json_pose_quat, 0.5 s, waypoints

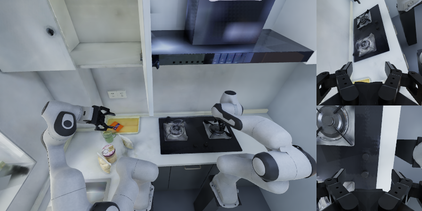R 321 -303 294, -2 -1 -100, -100 -4 2, 85. L 202 443 541, 33 -67 -67, -85 10 -52, 62. Camera -384 201 1193, 73 -4 -68, -5 -100 0
{"right": {"position": [0.321, -0.303, 0.294], "rotation": [0.013, 0.720, -0.694, -0.004], "gripper": 0.085}, "left": {"position": [0.202, 0.443, 0.541], "rotation": [0.071, 0.539, -0.737, 0.402], "gripper": 0.062}}

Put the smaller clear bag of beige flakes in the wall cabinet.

{"left": {"position": [0.310, 0.470, 0.361], "rotation": [0.255, 0.468, -0.801, 0.274]}}
